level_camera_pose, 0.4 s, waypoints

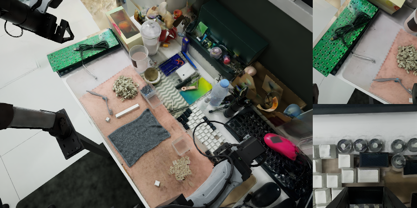R 280 756 80, 29 94 21, 59 0 -81, 36. L -322 477 445, 17 89 42, 92 1 -40, 98. Camera 785, 0 93 37, 100 0 0
R570689270529594521559500419036 L419619361517589542592501460098

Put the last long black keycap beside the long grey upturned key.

R569690270527594521559501420033
